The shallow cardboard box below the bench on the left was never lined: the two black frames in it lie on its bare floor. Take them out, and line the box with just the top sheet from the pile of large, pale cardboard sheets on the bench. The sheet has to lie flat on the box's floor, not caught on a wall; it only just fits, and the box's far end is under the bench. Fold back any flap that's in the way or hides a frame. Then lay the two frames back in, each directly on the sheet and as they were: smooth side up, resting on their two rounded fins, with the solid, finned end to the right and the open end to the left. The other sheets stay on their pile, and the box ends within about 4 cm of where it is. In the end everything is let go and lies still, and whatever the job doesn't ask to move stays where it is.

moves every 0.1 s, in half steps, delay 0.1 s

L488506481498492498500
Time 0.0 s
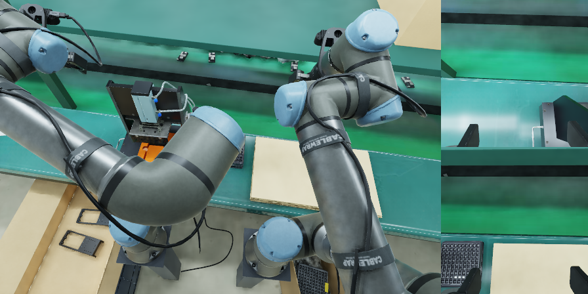C556 R568631388503588547599502489088 L388629404502587550600501493088

L477512460496486496500
L454522423491472493500
L442528402489464493500
L433536383487456491500
L434540381485456491500
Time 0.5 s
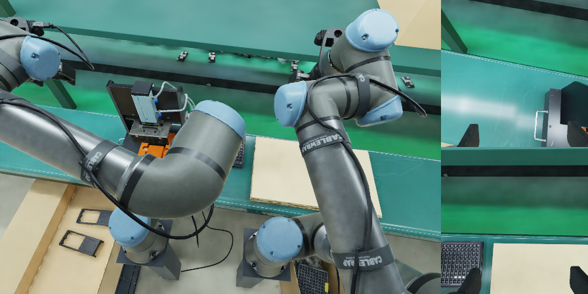C556 R568631388503588547599502489088 L380633390497589545599497511088

L439550382485454489500
L443558388485454489500
L454574393487452489500
L458582397485450489500
L468596402485448487500
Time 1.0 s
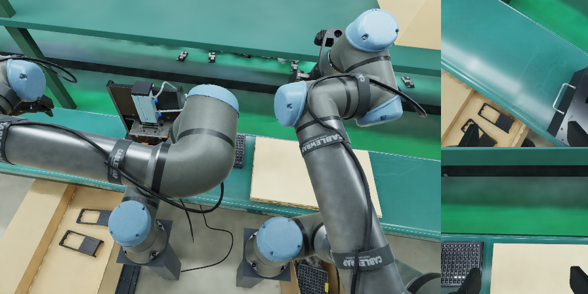C556 R568631388503588547599502489088 L368644367491594534590493542088

L472602404483448487500
L479610407485448487500
L479612407483448489500
L479612409485446489500
L479612409483446489500
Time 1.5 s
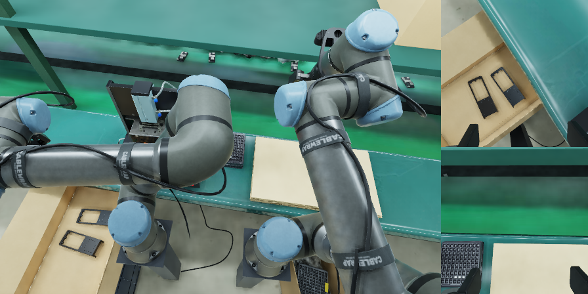C556 R568631388503588547599502489088 L362670343490598516562493578088

L479612409485446487500
L481612409483448487500
L481608411485450487500
L481602415485452489500
L485578435489462491500
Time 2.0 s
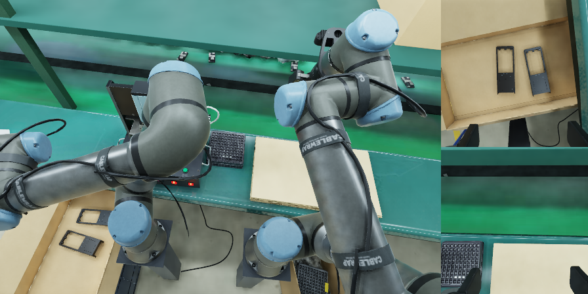C556 R568631388503588547599502489088 L357695323496600500525501597088

L490558455492472495500
L496528478496488496500
L499512490
hold
hold
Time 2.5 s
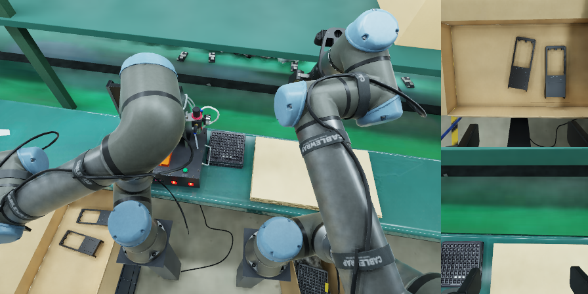C556 R568631388503588547599502489088 L356705315500600495509505599088

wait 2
L500522500
L500546498502504500500
L500590498502508500500
L498614498502512500500
L500638500502512500500
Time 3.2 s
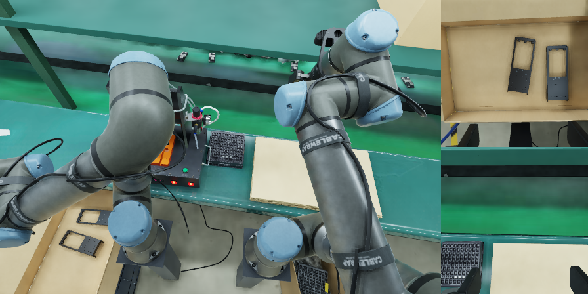C556 R568631388503588547599502489088 L355714315500600496512504599088

L500640498504512500500
L502644498504512500500
L502644498504512498500
L502644500504512498500
L502644500504512498500
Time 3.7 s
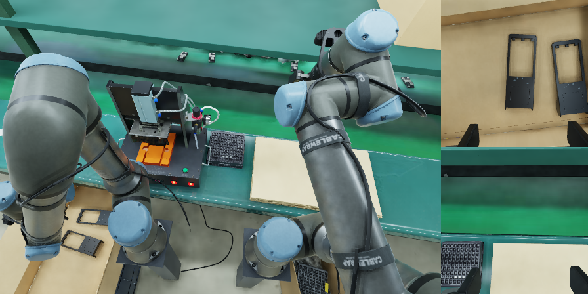C556 R568631388503588547599502489088 L355743314499600498521502598088

L502636500502512500500
L502630498502512500500
L502598498502510500500
L500574500502508500500
L500534500
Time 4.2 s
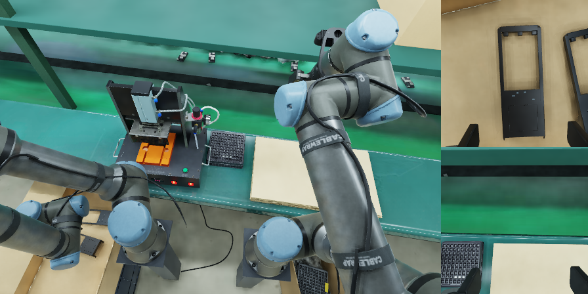C556 R568631388503588547599502489088 L355774314500600500531500595088

L500516500
hold
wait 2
L500522504500498498500
L498544506502494498500
L499576508500494500500
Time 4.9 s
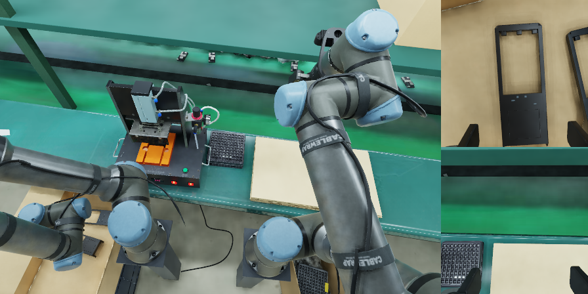C556 R568631388503588547599502489088 L355779314500600500531500595088

L499590508500494500500
L500592506
L500580504
L502558502
L502544500
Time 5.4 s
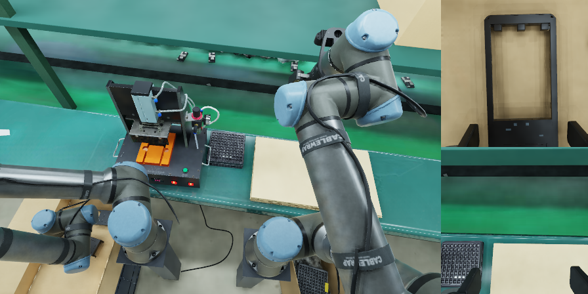C556 R568631388503588547599502489088 L354797315500600501528499596088

L500516500500500500460
L500500500500500500460
L500484500500500500460
L502484500500500500460
L500488500500500500460
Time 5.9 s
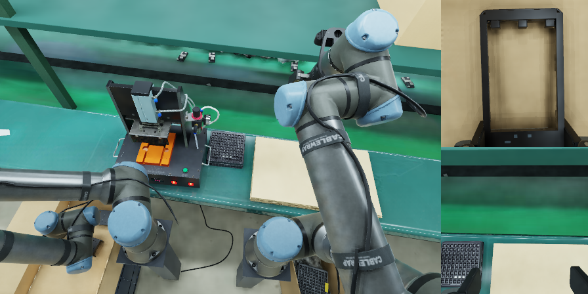C556 R568631388503588547599502489088 L354799315500600501528499596071

L500496500500500500460
hold
hold
hold
L500474500
L500448500500496500490
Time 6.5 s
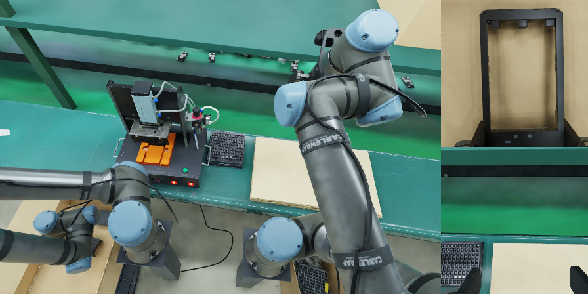C556 R568631388503588547599502489088 L354798315501600501528499596071

L502402500500494500490
L500378500500492500490
L500356502500492500490
L498354506500490500490
L501354518500492500490
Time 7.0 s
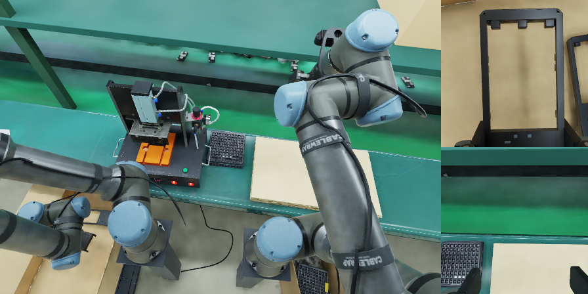C556 R568631388503588547599502489088 L354774315501600501523499597071

L502356526500492502490
L503360542500492502490
L502362550500492500490
L501368568500492500490
L502372574500492500490
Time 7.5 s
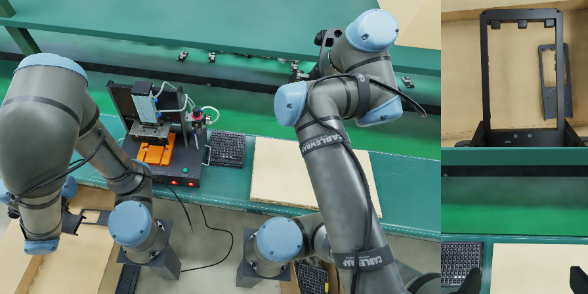C556 R568631388503588547599502489088 L355742323501600501517499599071

L505386588500492502490
L505396594500494500490
L508418608
L507430614500496500490
L510454626
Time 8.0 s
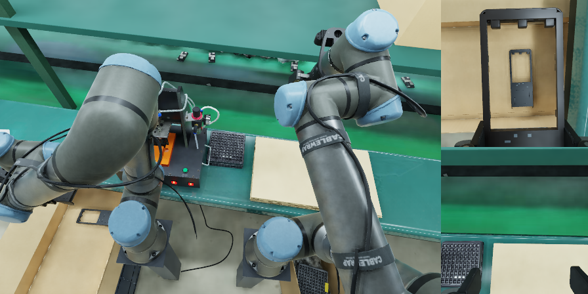C556 R568631388503588547599502489088 L356720342500600501512499599071

L508466632
L511484644
L512490648
L514498651
L512498650
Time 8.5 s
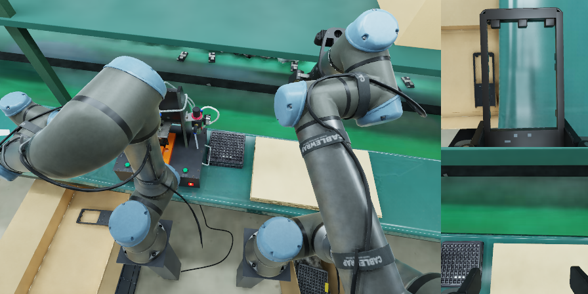C556 R568631388503588547599502489088 L358712376500600501511499599071

L511508642
L510516634
L509554594
L507584560
L504590522
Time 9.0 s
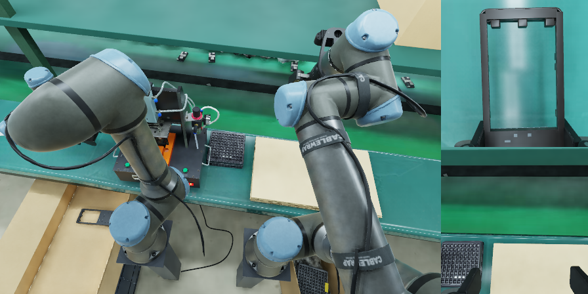C556 R568631388503588547599502489088 L360718404500600501511499599071

L503570514
L502548504
L502542502
L502524500500500500517
L502512500500500500517
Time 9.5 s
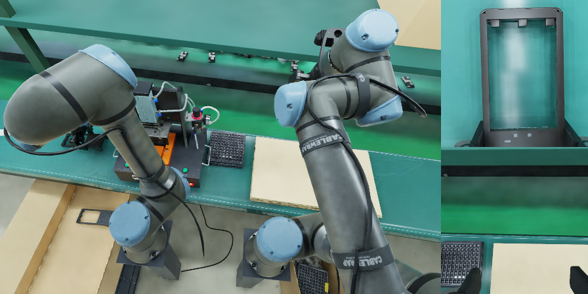C556 R568631388503588547599502489088 L361730406500600501511499599071

L502502500500500500517
L502502500500500500512
hold
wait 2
L500476496
L500450494
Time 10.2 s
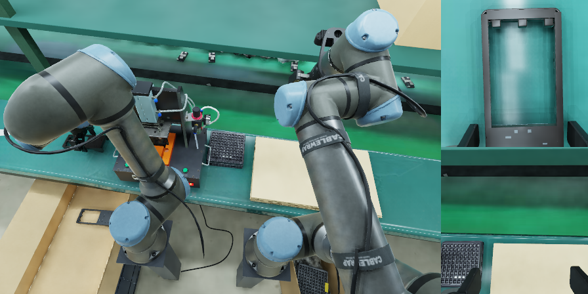C556 R568631388503588547599502489088 L361732406500600501511499599088

L498410480
L496392470
L495412430
L496444400
L497482364
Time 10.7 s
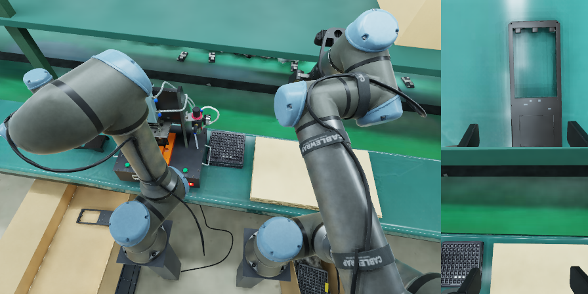C556 R568631388503588547599502489088 L361714398500600501511499599088

L499492354
L498502346
L498502348
L499508354
L499516360
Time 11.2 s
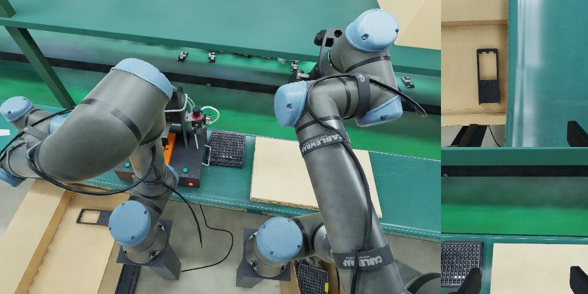C556 R568631388503588547599502489088 L361713365500600501511499599088

L503538379500498500500
L504556397500496500500
L510586425500494500500
L511604441
L517630461500494498500
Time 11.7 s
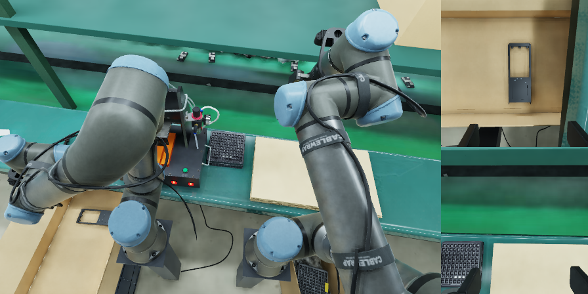C556 R568631388503588547599502489088 L362725341500600501509499600088

L518642471500494498500
L517650483500492498500
L513650489
L508644495
L506642502
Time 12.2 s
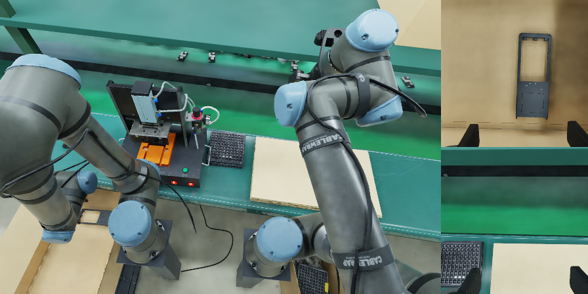C556 R568631388503588547599502489088 L365758336500600501504499600088

L504610504
L502582504
L500536500
L498516500
hold
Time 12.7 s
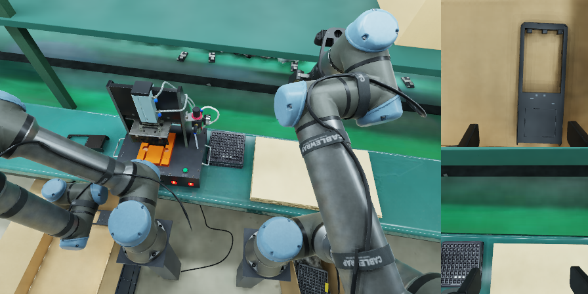C556 R568631388503588547599502489088 L366777336501600501504499600088

hold
L496520500498504502500
L494542500498510502500
L495558514500512500500
L498558528500508500500
L501556544
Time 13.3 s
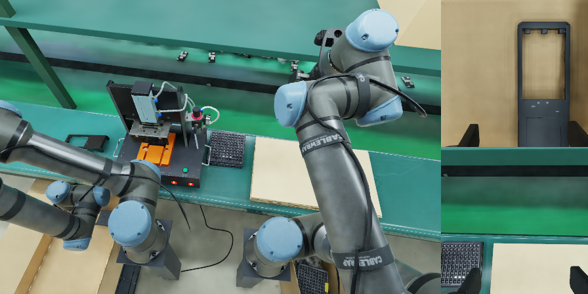C556 R568631388503588547599502489088 L365784338500600501509499600088

L504556546
L502558530
L501560514
L500552502
L500540502
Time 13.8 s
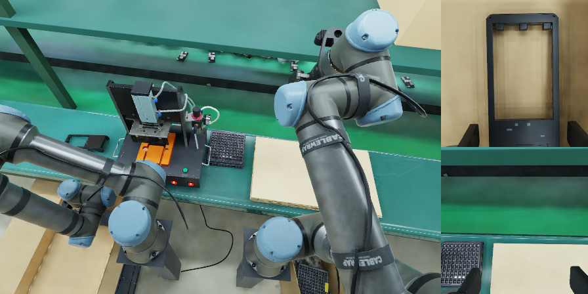C556 R568631388503588547599502489088 L365797345500600500510500599088

L500516500500500500460
L500498500500500500460
L500484500500500500460
L500482500500500500460
L500488500500500500460
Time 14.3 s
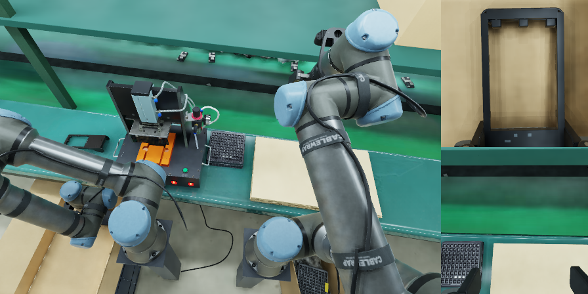C556 R568631388503588547599502489088 L365799345500600500510500599071

L500494500500500500460
hold
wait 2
L498476498
L498452496
L495422466
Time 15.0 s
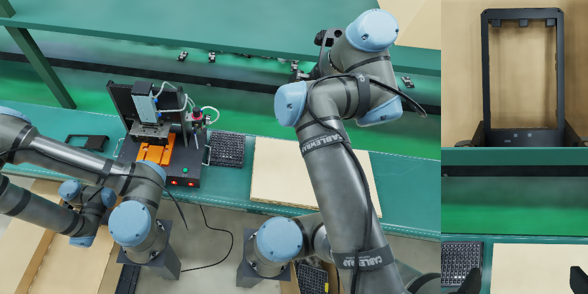C556 R568631388503588547599502489088 L365798345500600500510500599071

L493412440
L496384444
L496366470
L495350490
L494350494
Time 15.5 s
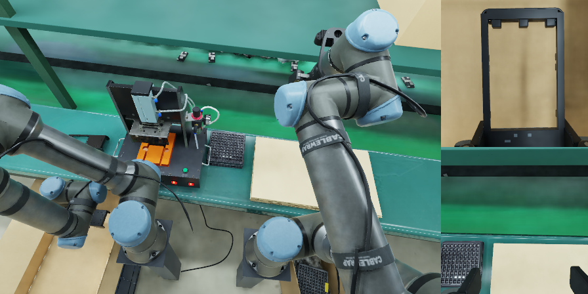C556 R568631388503588547599502489088 L365772336500600501510499600071

L492350503
L489350507
L485352513
L483352515
L482366531
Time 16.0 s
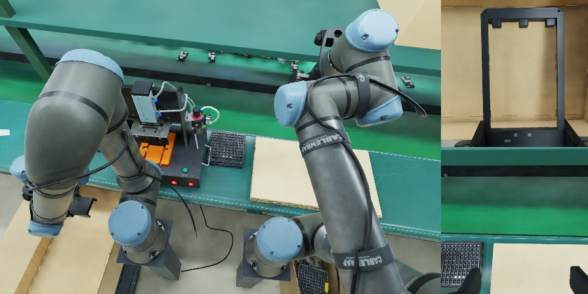C556 R568631388503588547599502489088 L363738338500600501510499599071

L483378543
L486406571500502500490
L487426587
L489458617
L492476633
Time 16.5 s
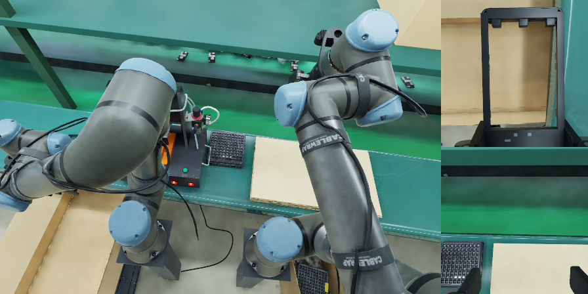C556 R568631388503588547599502489088 L360715352500600500511500599071

L495500639
L494512631
L495552593
L499582560
L502588524
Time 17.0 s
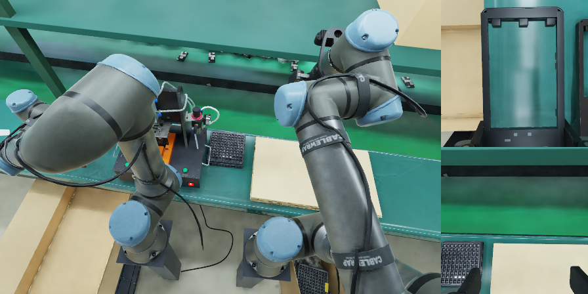C556 R568631388503588547599502489088 L358718378500600501511499599071

L501570514
L500548504
L500542502
L500524500500500500517
L500512500500500500517
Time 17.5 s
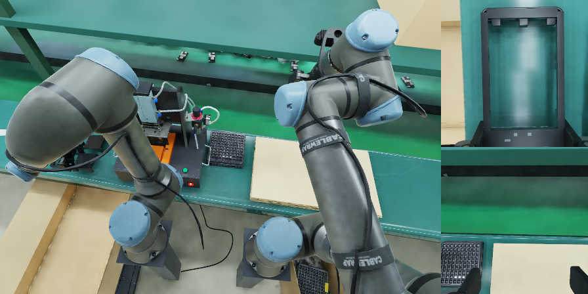C556 R568631388503588547599502489088 L359731381500600501511499599071

L500502500500500500517
L500502500500500500512
hold
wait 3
R524512494498490498500 L500476500
R545524486494478494500 L500452500
